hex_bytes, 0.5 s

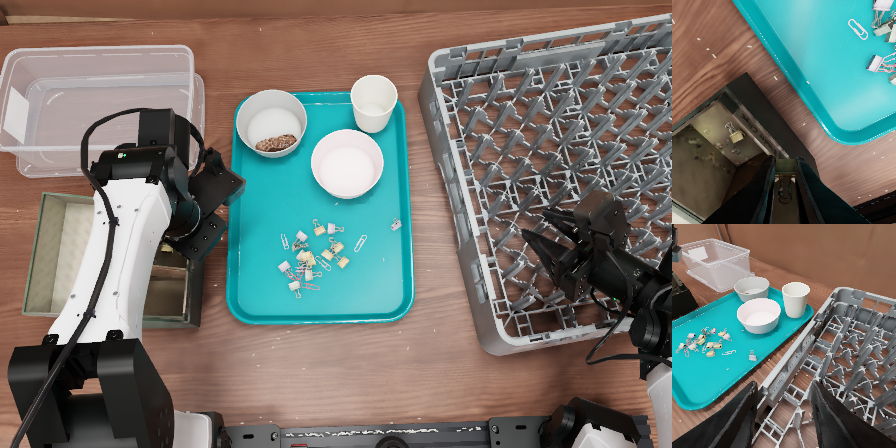R 260 702 219, -62 40 67, 74 1 67, 39. L -208 781 226, -1 100 1, 82 1 -57, 16. Camera 906, -1 95 30, 100 1 0

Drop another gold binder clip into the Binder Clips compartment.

80080080080080080092F73360C8567FB7E95DFE09
